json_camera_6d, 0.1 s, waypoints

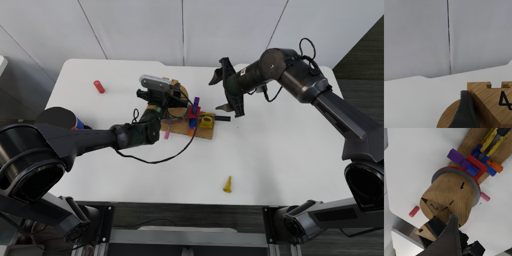R 77 -101 594, -47 14 87, 27 96 -1, 71. L -76 -144 653, 22 -73 65, 97 22 -8, 54. Camera 765, 2 -44 -90
{"right": {"position": [0.077, -0.101, 0.594], "rotation": [0.840, -0.228, 0.493, 0.269, 0.963, -0.011], "gripper": 0.071}, "left": {"position": [-0.076, -0.144, 0.653], "rotation": [0.087, -0.651, -0.754, 0.973, 0.219, -0.076], "gripper": 0.054}}

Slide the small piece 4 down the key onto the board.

{"right": {"position": [0.077, -0.101, 0.593], "rotation": [0.839, -0.228, 0.494, 0.269, 0.963, -0.013], "gripper": 0.072}, "left": {"position": [-0.076, -0.139, 0.658], "rotation": [0.074, -0.652, -0.754, 0.975, 0.207, -0.084], "gripper": 0.013}}
